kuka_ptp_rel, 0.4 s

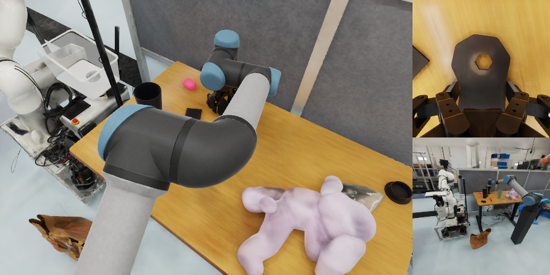R joints -165 -25 43 -109 -90 -58, 792 353 12, 0 0 -100, 96 -29 0, 64. Camera 164 -8 760, 49 35 -80, 57 -82 -1

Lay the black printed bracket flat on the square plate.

PTP_REL {A1 0.01, A2 -0.96, A3 -0.53, A4 1.61, A5 0.00, A6 0.02}
GRIP(24.4)
